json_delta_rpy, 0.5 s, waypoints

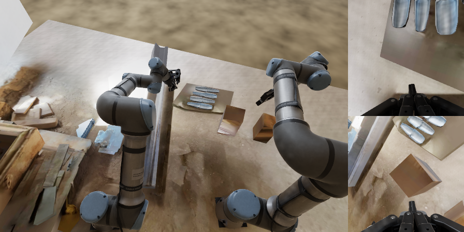R 467 -464 287, -8 52 -85, 50 -72 -49, 0. L 779 -47 68, 23 -41 -88, -96 8 -28, 1. Camera -151 9 1063, 57 -3 -82, -2 -100 3

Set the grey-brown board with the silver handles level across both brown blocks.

{"right": {"position": {"x": 116.9, "y": 19.6, "z": -145.0}, "rotation": {"roll": -2.5, "pitch": -7.2, "yaw": -6.7}}, "left": {"position": {"x": -1.2, "y": 0.4, "z": -5.3}, "rotation": {"roll": 0.1, "pitch": 0.3, "yaw": -0.1}, "grip": 0.00}}
